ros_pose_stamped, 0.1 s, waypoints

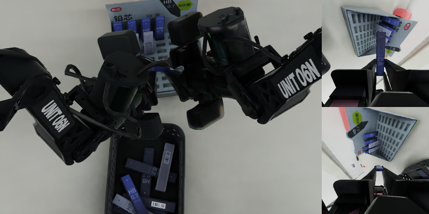R 356 -39 164, 50 57 -65, -67 -23 -71, 17. L 363 -9 147, 75 -40 -53, 64 24 73, 17. Camera -13 -13 838, 40 -2 -92, -2 -100 1
right_pose: {position: {x: 0.3556, y: -0.0392, z: 0.1640}, orientation: {x: -0.780, y: 0.466, z: -0.074, w: 0.411}}
right_gripper: {position: 0.0175}
left_pose: {position: {x: 0.3630, y: -0.0089, z: 0.1470}, orientation: {x: 0.602, y: 0.633, z: 0.127, w: 0.470}}
left_gripper: {position: 0.0173}

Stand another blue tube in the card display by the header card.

right_pose: {position: {x: 0.3569, y: -0.0394, z: 0.1645}, orientation: {x: -0.777, y: 0.469, z: -0.076, w: 0.412}}
right_gripper: {position: 0.0000}
left_pose: {position: {x: 0.3619, y: -0.0088, z: 0.1474}, orientation: {x: 0.606, y: 0.631, z: 0.125, w: 0.467}}
left_gripper: {position: 0.0305}
